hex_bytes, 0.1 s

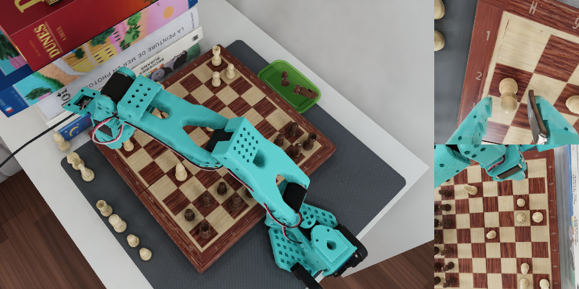R -134 502 271, -18 98 11, 51 0 86, 17. Camera 559, 0 89 45, 100 -1 0

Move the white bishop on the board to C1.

7FF7F2800801809803D9C
